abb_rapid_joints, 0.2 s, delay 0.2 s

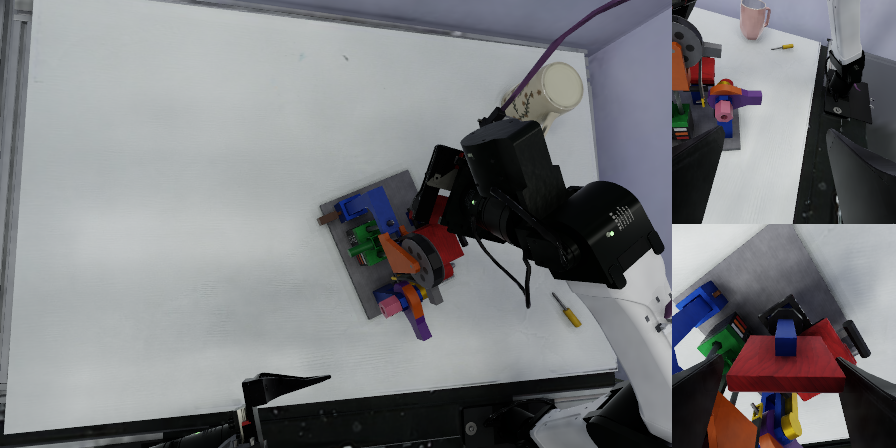R joints 32 120 124 -76 15 42, 383 -90 176, 39 -7 -92, -21 -98 -1, 81. L joints -15 33 29 9 63 -17, 142 108 277, 21 -98 5, -96 -19 19, 76. Camera 297 199 700, 12 -23 -97, -2 -97 23
T_ROB_R: MoveAbsJ [32.3,119.8,123.6,-76.4,15.4,42.3], vmax, fine, tool0;
T_ROB_R: g_MoveTo 81.0;
T_ROB_L: MoveAbsJ [-14.8,32.5,29.3,8.9,63.1,-16.6], vmax, fine, tool0;
T_ROB_L: g_MoveTo 76.4;

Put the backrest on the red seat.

T_ROB_R: MoveAbsJ [31.2,120.1,121.1,-74.5,14.7,41.1], vmax, fine, tool0;
T_ROB_R: g_MoveTo 81.8;
T_ROB_L: g_MoveTo 76.3;
